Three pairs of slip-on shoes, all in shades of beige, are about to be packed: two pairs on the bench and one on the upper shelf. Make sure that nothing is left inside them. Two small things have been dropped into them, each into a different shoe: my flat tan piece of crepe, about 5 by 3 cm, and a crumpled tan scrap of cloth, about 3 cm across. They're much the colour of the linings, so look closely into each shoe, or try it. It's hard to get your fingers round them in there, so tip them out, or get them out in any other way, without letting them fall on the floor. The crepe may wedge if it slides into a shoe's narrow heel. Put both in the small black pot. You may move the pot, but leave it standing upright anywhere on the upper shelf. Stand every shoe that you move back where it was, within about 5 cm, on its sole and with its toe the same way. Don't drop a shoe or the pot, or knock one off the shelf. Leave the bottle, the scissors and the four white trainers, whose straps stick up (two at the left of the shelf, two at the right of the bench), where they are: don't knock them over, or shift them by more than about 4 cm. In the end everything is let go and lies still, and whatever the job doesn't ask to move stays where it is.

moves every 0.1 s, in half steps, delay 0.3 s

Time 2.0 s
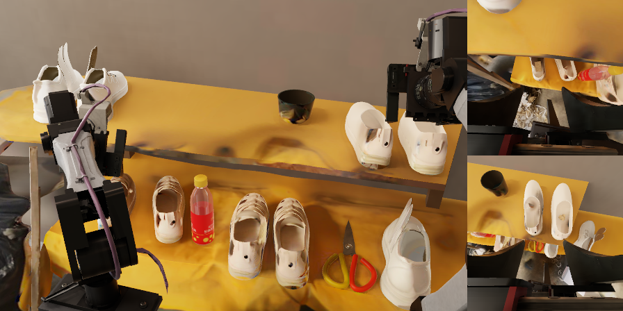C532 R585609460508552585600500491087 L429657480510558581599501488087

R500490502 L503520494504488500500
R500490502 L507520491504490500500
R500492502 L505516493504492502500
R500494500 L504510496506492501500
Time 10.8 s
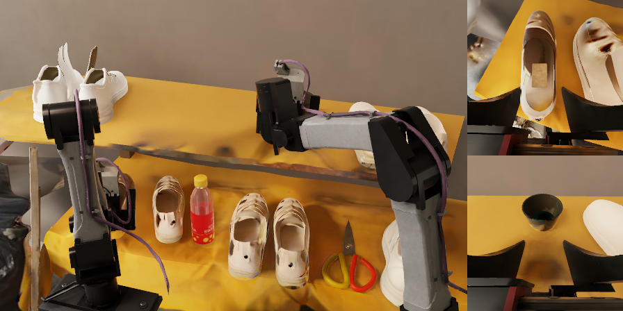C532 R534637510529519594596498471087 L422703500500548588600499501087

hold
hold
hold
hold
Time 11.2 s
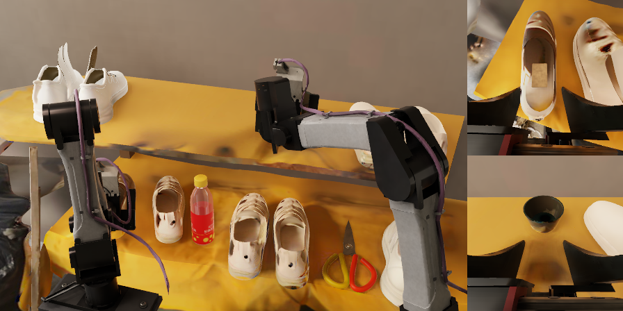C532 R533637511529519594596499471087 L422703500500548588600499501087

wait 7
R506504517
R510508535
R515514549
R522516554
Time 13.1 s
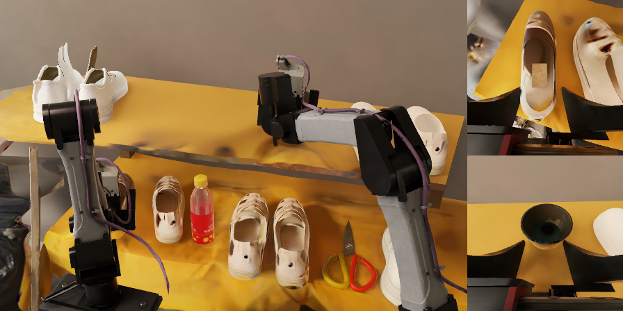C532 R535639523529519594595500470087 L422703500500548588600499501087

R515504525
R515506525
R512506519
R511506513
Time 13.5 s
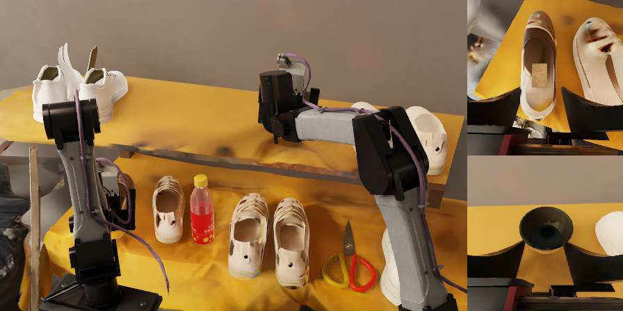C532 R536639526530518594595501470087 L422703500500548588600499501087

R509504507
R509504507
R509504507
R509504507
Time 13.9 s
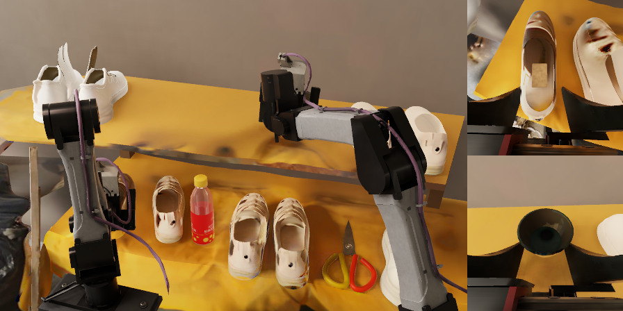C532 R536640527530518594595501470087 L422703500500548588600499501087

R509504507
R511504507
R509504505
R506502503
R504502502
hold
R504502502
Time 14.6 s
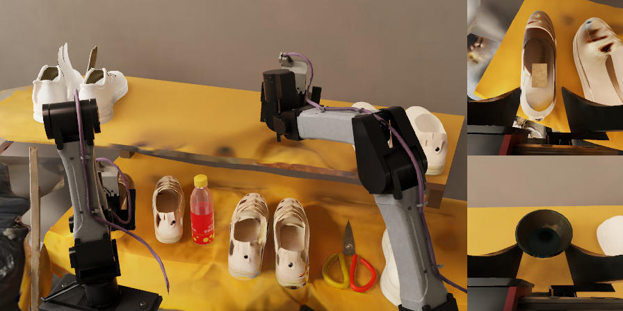C532 R537640528529519594596500471087 L422703500500548588600499501087

R504502502
R504502502
R504502502
hold
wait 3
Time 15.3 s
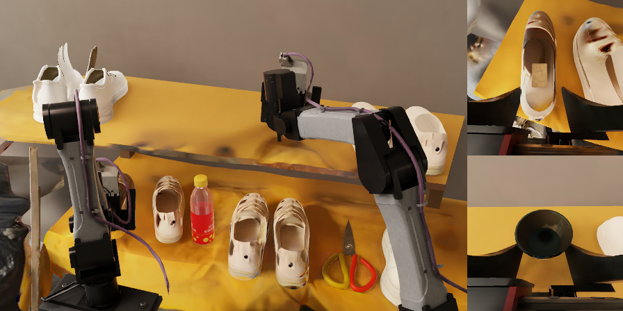C532 R538640528529519594596499471087 L422703500500548588600499501087

hold
R500500498500502500473
R500500500500502500473
R500500500500502500480
R500500498500502500480
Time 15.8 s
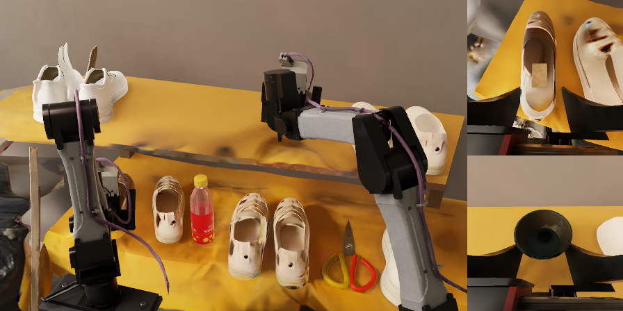C532 R538640528528519594596499471081 L422703500500548588600499501087

R500500498500502500480
hold
hold
R492486481
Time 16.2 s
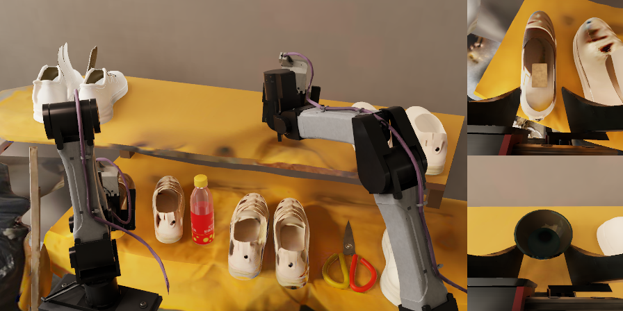C532 R538640528529519594596499471081 L422703500500548588600499501087

R484472463
R480470444
R472470425
R467472413
R470472409504502504490
R487472433506504503490
R493474438507504505490
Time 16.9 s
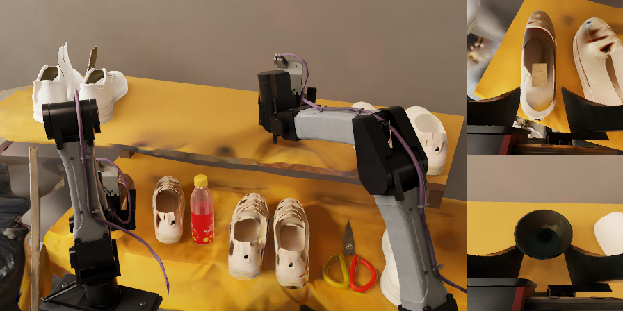C532 R533640521529521594596496472081 L422703500500548588600499501087

R496476442507506505490
R493476438507506505490
R493476450507504505490
R497482456507504505490
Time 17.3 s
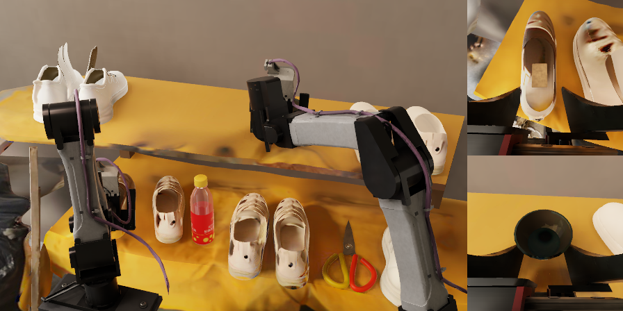C532 R530640513529521594596495472081 L422703500500548588600499501087

R504486461505504506490
R504490461505504506490
R500494462505502506490
R498496462504502504490
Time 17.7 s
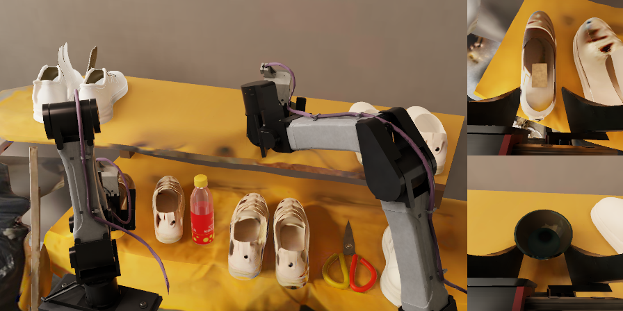C532 R528640509529520593596495471081 L422703500500548588600499501087

R498500462
R496502462
R498502466
R499502470
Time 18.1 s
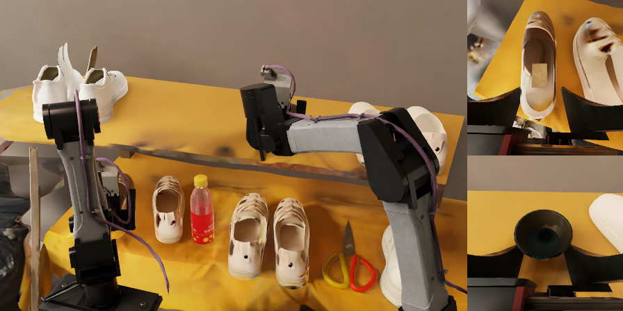C532 R527640507530519593595497470081 L422703500500548588600499501087

R501502474
R501502474
R501502476
R499502476
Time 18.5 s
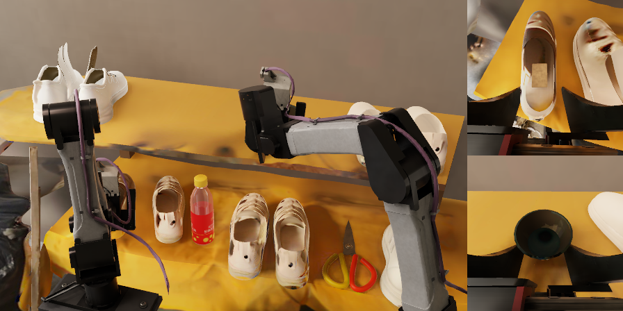C532 R527640506531518593595498469081 L422703500500548588600499501087

R499502476
R499502476
R499502476
R499502476
R499502476
R500502480
R501502488
R501502494
R502500496
R504502496
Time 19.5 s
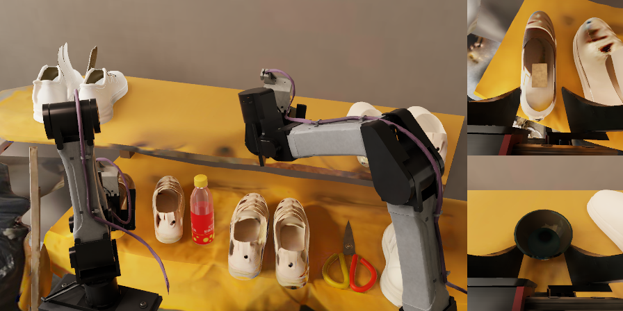C532 R527640503530518594595498470081 L422703500500548588600499501087

R502502498
hold
hold
hold
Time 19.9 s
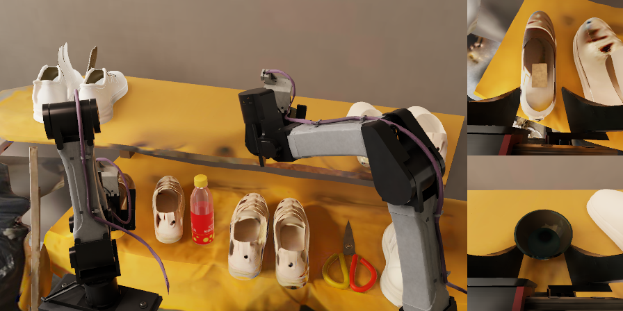C532 R527640503530518594595498470081 L422703500500548588600499501087

R502500500500500500514 L500500500500500500460
R502500500500500500506 L500500500500500500460
R502500500500500500505 L502500500500500500460
L502500500500500500460
L502500500500500500460
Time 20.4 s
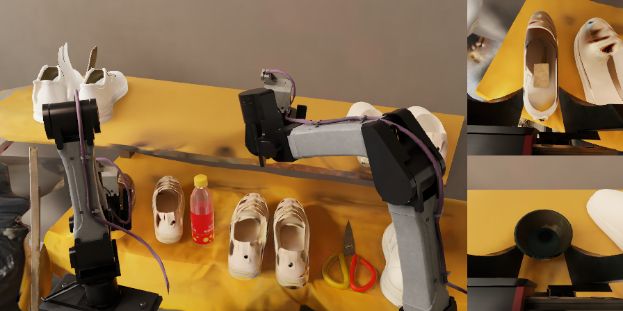C532 R527640503530518594595498470085 L421703500499548588600500502067

L502500500500500500460
R491492473
R480486446
R477482436
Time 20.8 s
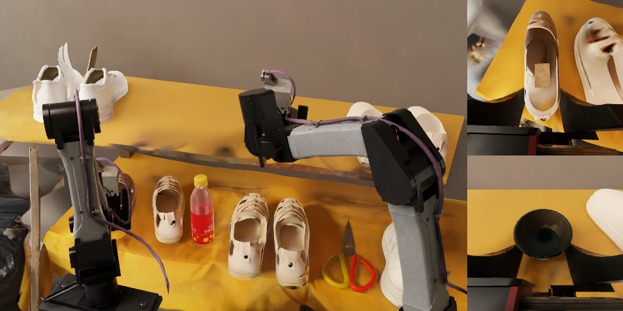C532 R527640503530518593595498469086 L421703500499548588600500502067

R493476430502500504500 L488494485506508495490
R517470430503500506500 L475488470513514491490
R524468441503502506500 L479488468513518489490
R537466448505500508500 L484466467515522492490
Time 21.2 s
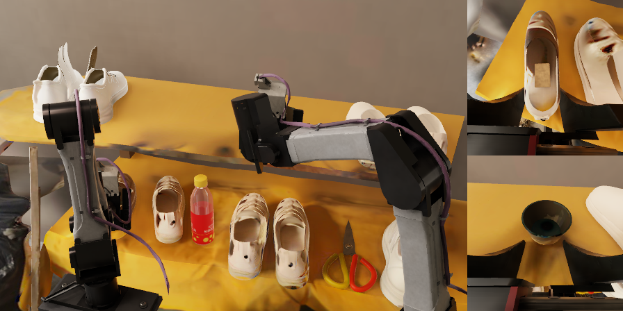C532 R523640493527520594596496473086 L421703500499548588600499501067

R549474449503498506500 L489444469519524494490
R549482455 L485434475522520500490
R552478460501496506500 L485426488523518508490
R558484460498494504500 L489432489517516510490
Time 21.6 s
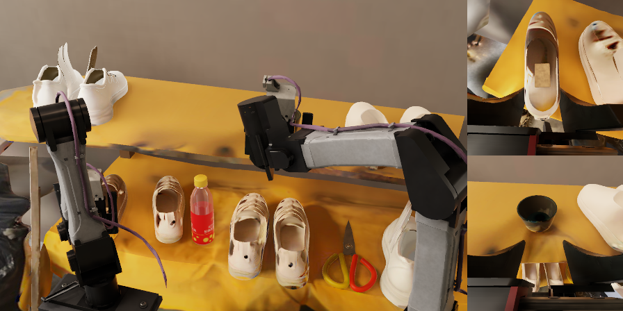C532 R529636482526520595597497475086 L414702494503545589600491501067

R555492466496494504500 L487436493515514512490
R561490471498494504500 L480436498512510519490
R565494471498494502500 L476440499506508521490
R560496474496494500500 L472440503508506523490
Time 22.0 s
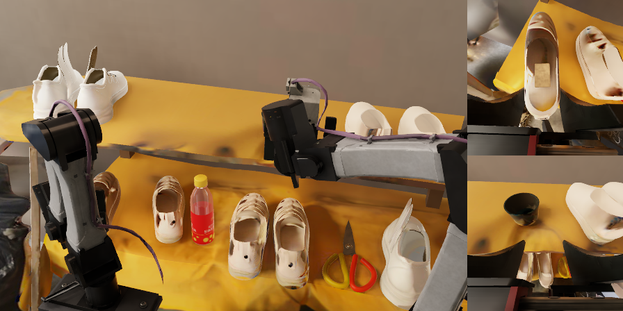C532 R538633474522521595597499477086 L411695489505543590599489499067

R562494475498494500500 L466436502507504527490
R566496475498494500500 L465438496501500528490
R562500477496494498500 L465442494501500528490
R562496479498492498500 L459436492501498532490
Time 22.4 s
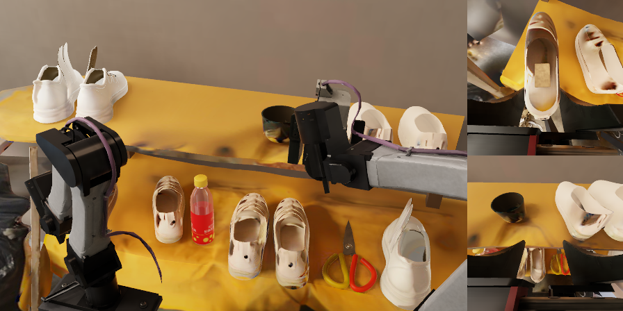C532 R550632468520521596598502479086 L410692485504549587600492499067

R566498479498492498500 L458434484497496530490
R558502482498492496500 L462436484497498530490
R558500482498490496500 L459428478495496533490
R562502481497490494500 L460422468492496535490
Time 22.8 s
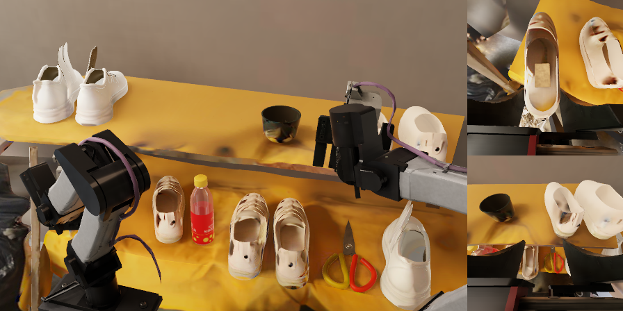C532 R561631463519521596598504480086 L408689481500555583600498502067

R556502482497490494500 L463424470493496533490
R554498482500490496500 L458416468494496537490
R559502484500488496500 L462414460492496535490
R551504487499488494500 L466418461493496533490
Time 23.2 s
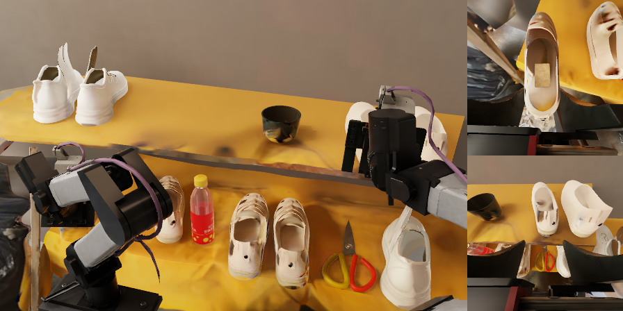C532 R574630459519520596598504480086 L406683474492564577600507505067

R549500491501486494500 L464412462494496535490
R553498492501486494500 L469408457493496533490
R550502495499486494500 L472414461495498531490
R545494509501484492500 L472408465495500533490
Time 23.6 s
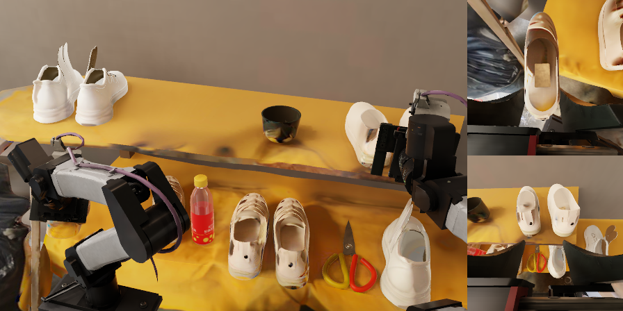C532 R586629455520516597598504479086 L403675466482570569598517508067

R547490525503482492500 L478404462495500533490
R541492530503484492500 L482410468495500531490
R517504524497484494500 L483404470497502532490
R496504517498484496500 L485400469497502530490
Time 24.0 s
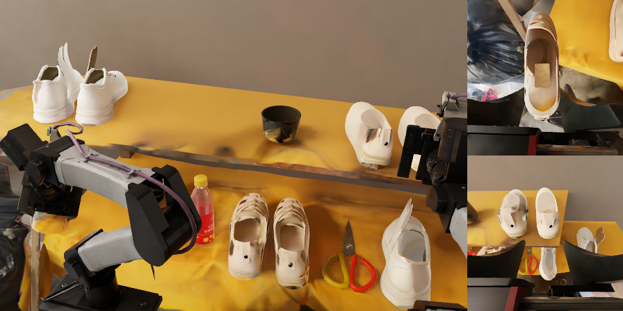C532 R600627455522512597597502478086 L400663457472573562595528510067

R493498511498490498500 L485408473499502528490
R499500508498494498500 L490404481501504528490
R503500508 L496402484501506526490
R505500508 L497408488500508522490
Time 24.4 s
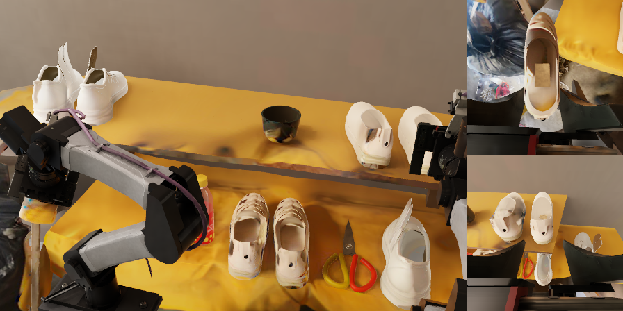C532 R600627456517512598599501483086 L399651451462571559591539511067

R505500508 L500404496500510522490
R507500507 L504402500500512522490
R507500507 L506410503502512520490
R507500507 L511408509504516520490
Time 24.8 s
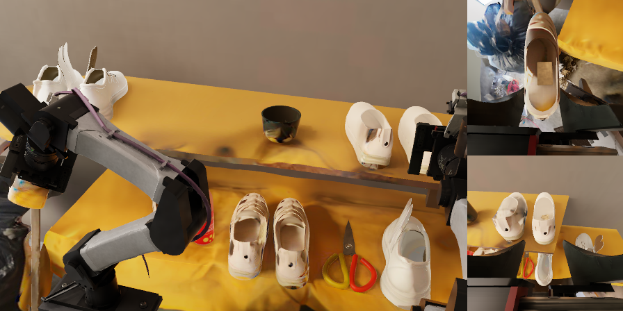C532 R600627456516512598599501484086 L399640448457570558588546510067

R507500507 L516406514502520518490
R507500507 L514414517504520518490
R505498506 L523418528504530516490
R504494504 L534424535503538514490
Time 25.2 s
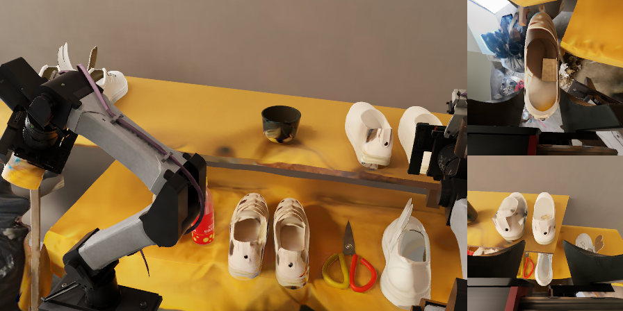C532 R600628457516513598599501484086 L400627448456567560585552504067

R504494504 L529440531505532510490
R504494504 L534454533505534510490
R504494504 L546464537505542506490
R504494504 L561468544507550505490
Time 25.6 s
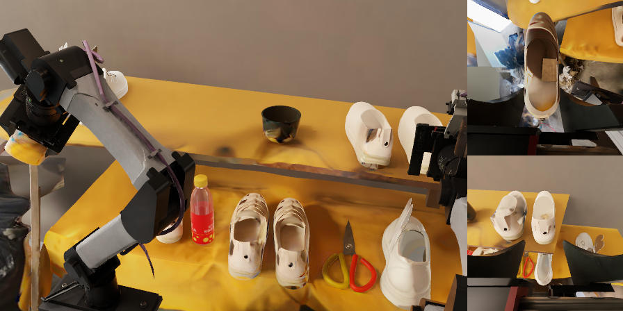C532 R600628457515513598599501484086 L404616453463565566582556491067

R504492504 L563470544509550507490
R502492502 L567472543513550507490
R500488502 L561468542519544506490
R500488502 L561466544523542504490
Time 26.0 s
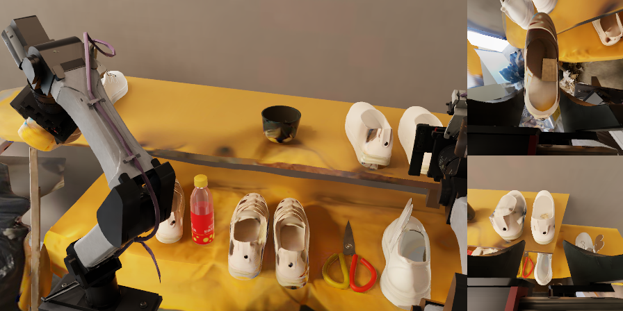C532 R601629457515514598599500484086 L413614459481565573576557469067

R500488500 L565470543524542501490
R500488500 L569478543524542499490
R500488502 L571484543522540498490
R500488500 L571486543522540498490
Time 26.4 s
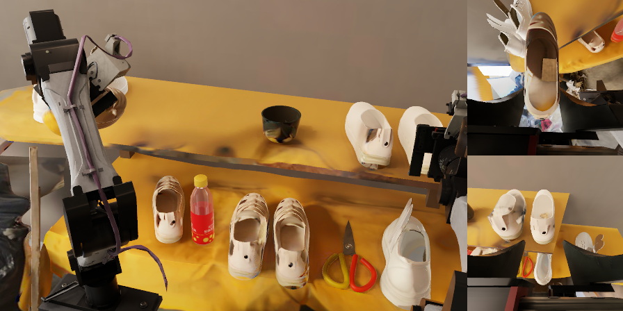C532 R601629457515514598599500484086 L422609468500558582563563455067

R500488500 L571484543522540498490
R500488502 L547490523514526499490
R500488502 L553488523514528499490
R500488500 L562486532518532500490
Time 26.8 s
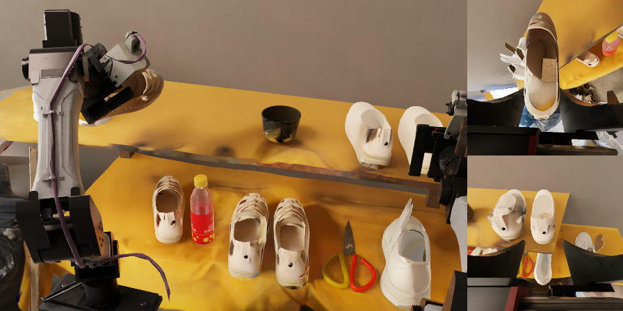C532 R601629457515514598599500484086 L434606478522547586550570449067

R500488500 L553488527516528500490
R500488502 L553494527514528501490
R500488502 L562490534518532502490
R500488500 L557488528516530500490
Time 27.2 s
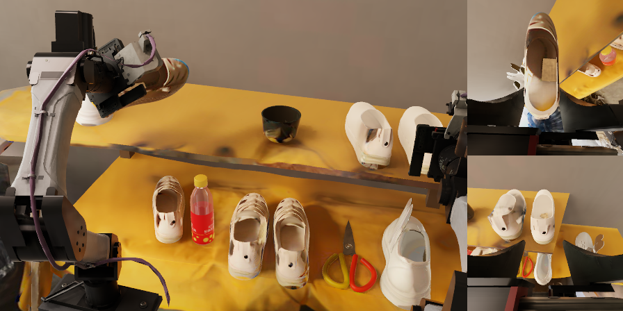C532 R601629457515514598599500484086 L442604483534540585542574448067

R500488500 L563492527516532502490
R500486500 L569490529519534504490
R500488500 L563486526518532502490
R500488502 L565490523519532504490
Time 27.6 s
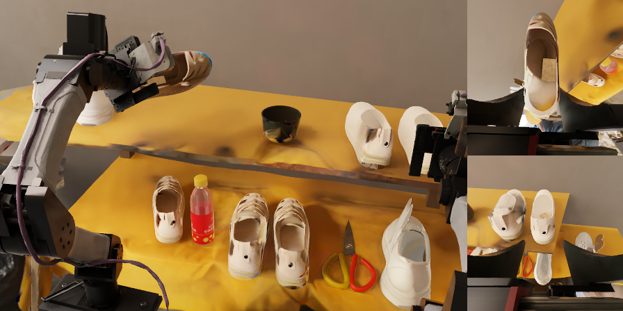C532 R601629457515514598599500484086 L452603490547533582534579449067

R500488502 L571490527521534504490
R500488500 L567488521521534504490
R500488500 L568488519521534504490
R500486500 L575488522523536504490
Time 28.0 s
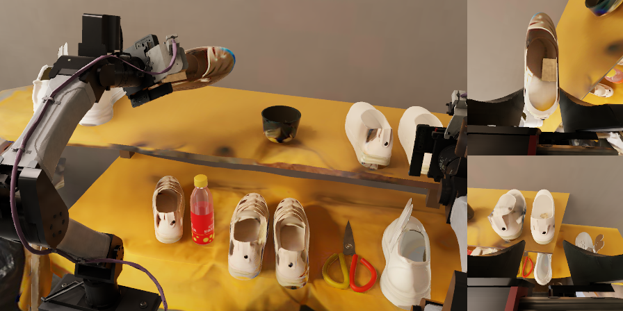C532 R601629457515514598599500484086 L462602497557528577526583451067

R500488500 L570488517521534504490
R500488500 L570494517521534504490
R500488500 L574492518524536503490
R500488500 L568490515523534504490
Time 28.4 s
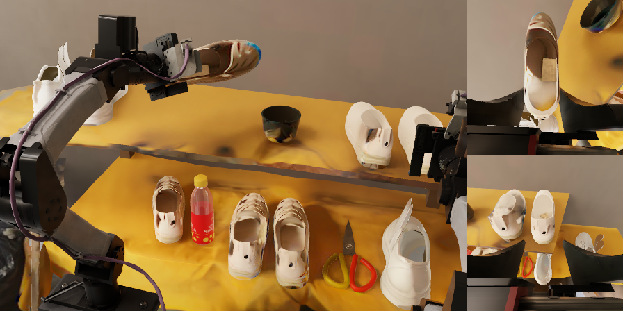C532 R601629457515514598599500484086 L473601502569522569517588455067

R500488500 L572496513523534504490
R500488502 L576494514524536503490
R500488500 L570490511524532503490
R500488500 L570498511523534506490
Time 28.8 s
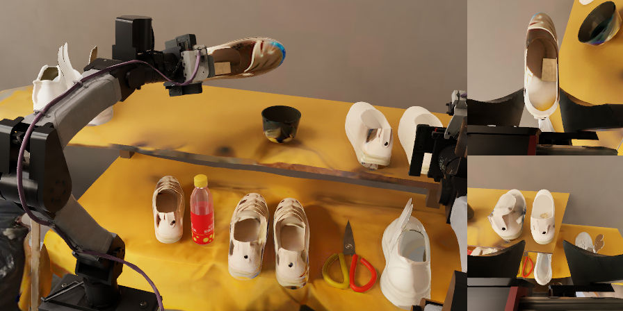C532 R601629457515514598599500484086 L486601509579515559509593464067

R500488500 L574490512528536503490
R500488502 L567482507526534501490
R500488500 L571480505528534501490
R500488500 L575470506534536500490
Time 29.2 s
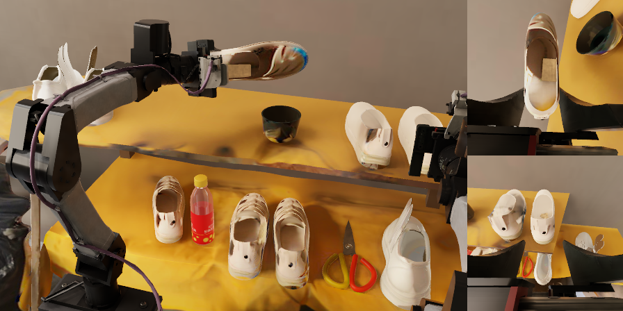C532 R601629457515514598599500484086 L497605514587513547502596471067

R500488500 L565458503534534498490
R500488502 L564466501532534501490
R500488500 L562468499534534498490
R500488500 L560468500534534498490
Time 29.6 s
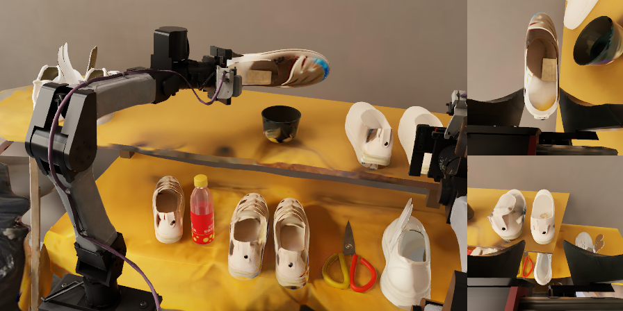C532 R601629457515514598599500484086 L509609517593511534496598479067

R500488500 L539468492526526497490
R500490502 L531468491524522497490
R500490500 L529462489526520495490
R500490500 L529462493526520495490
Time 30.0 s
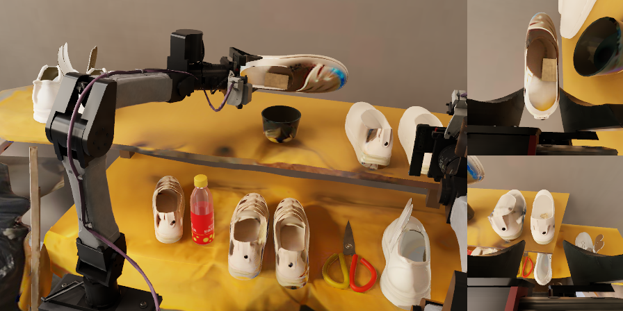C532 R601629457515514598599500484086 L517612519597510524492599487067

R500490500 L525468493522518496490
R500490500 L521468494520516496490
R500490500 L517464492519514494490
R500490500 L517462490519514494490
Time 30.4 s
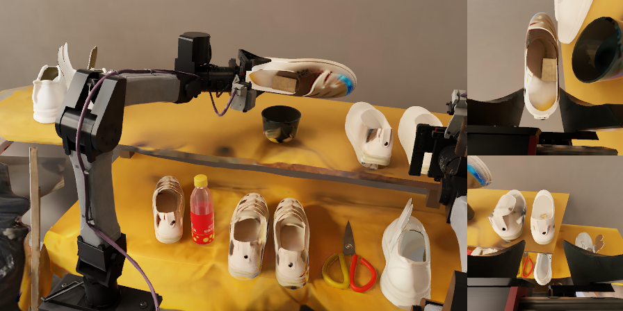C532 R601629457515514598599500484086 L521613520598509517491599494067

R500490500 L517464492517514494490
R500492500 L515464492518514496490
L511464493515512494490
L505460491514508495490
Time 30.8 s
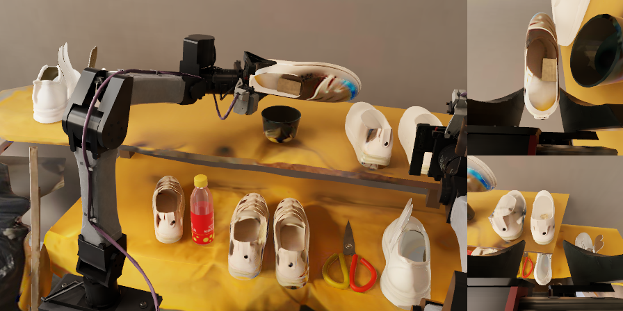C532 R601628457515513598599500484086 L525614520599509512491600498067

L503460490512506495490
L501460490512506495490
L501460492512506495490
L499460492512506495490
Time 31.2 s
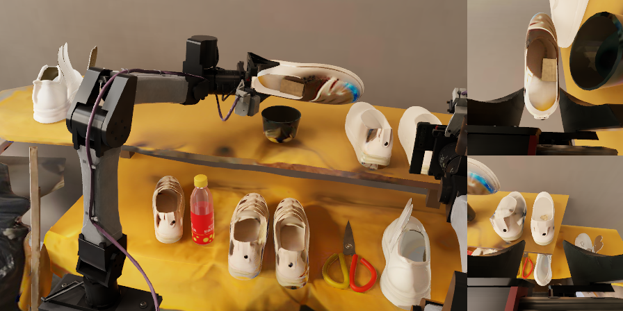C532 R601627457515513598599500484086 L525615520599509511491600499067

L499460492512506495490
L499460492512506495490
L499460492512506495490
L499460494510504495490
L499466494508504495490
L497472494508502497490
L498474496506502497490
L498474496508502497490
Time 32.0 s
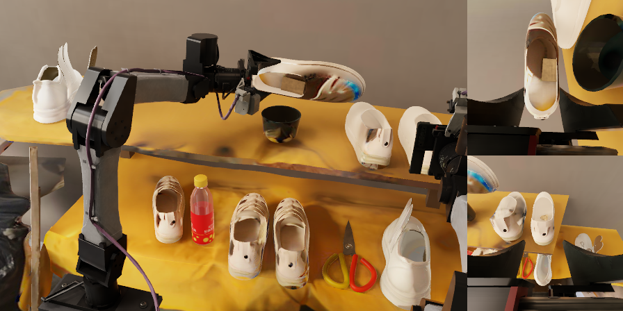C532 R601627457515513598599500484086 L526613520599508509492600502067

L498474496506502497490
L498476496506502497490
L498476496506502497490
L497476494506502497490
L498476496506502497490
L498476496506502497490
L497476494506502497490
L497476494506502497490
L497476494506502497490
L498476496506502497490
L498476496506502497490
L498478496506502497490
L498482496
L498482496
L498482496
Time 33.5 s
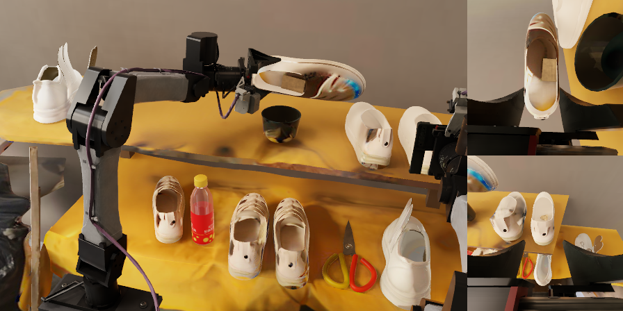C532 R601627457515513598599500484086 L526612520599507509492600503067

R504506520 L492478497517504492490
R506512540504500500500 L484472500529506487490
R510520553 L478480500535508486490
R510538555498500502500 L474508503531508489490
R506546556 L476522505529506491490
R504550554496502502500 L480528502529504493490
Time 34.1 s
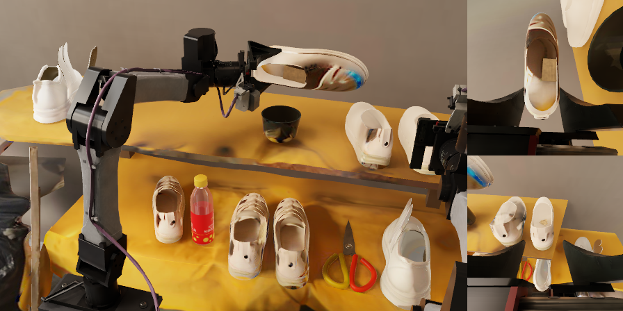C532 R602625462516508598599499484086 L526604519600497506501598520067

R504554554496502504500 L484528498530502495490
R505556552496502504500 L484522498531498493490
R503554530492502505500 L484518500531496493490
R499550512490502505500 L484520504531494493490
